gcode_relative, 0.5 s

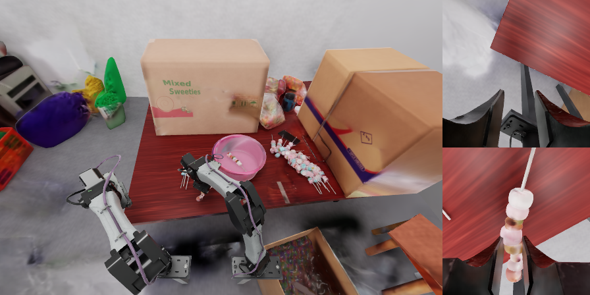R 309 44 88, 31 -16 -94, -50 -87 -1, 22. L 184 368 164, 35 23 -91, 56 -83 1, 38. Camera -104 -23 889, 65 -1 -76, 1 -100 2

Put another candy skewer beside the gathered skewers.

T1 G91 G1 X43.0 Y32.8 Z-0.7 A-0.6 B-1.2 C14.4 S18.4
T2 G91 G1 X0.0 Y0.0 Z0.0 A0.0 B0.0 C0.0 S38.1
